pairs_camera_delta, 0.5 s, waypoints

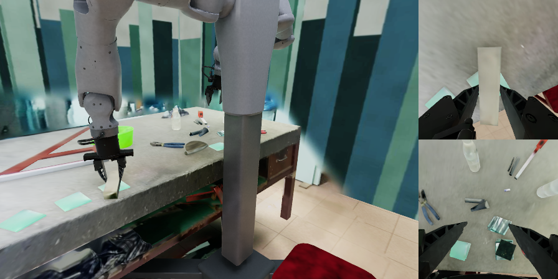R 29 -193 1256, -18 86 47, 71 -22 67, 81. L -305 132 754, 0 95 31, 97 -8 24, 37. Camera 384, 0 -95 -31

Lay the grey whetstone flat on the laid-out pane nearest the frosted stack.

R: grip=+1 | L: position x=-1 y=+0 z=+0 rotation rx=+0.1 ry=-0.1 rz=-0.1 grip=+27
